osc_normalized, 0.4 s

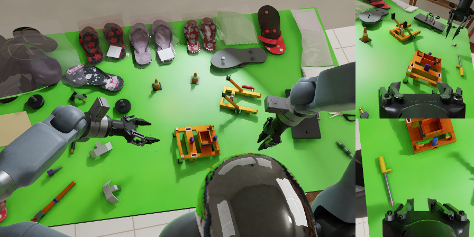R 360 -254 72, -6 28 -96, 96 -24 -13, 28. L 453 93 120, 3 -79 -62, -94 -24 26, 76. Camera -38 104 1206, 43 -8 -90, -18 -98 0

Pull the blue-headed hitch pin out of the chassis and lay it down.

[0.077, 0.081, 0.029, 0.090, -0.029, 0.188, 0.45, 0.198, 0.215, -0.012, -0.026, -0.082, 0.064, -0.46]
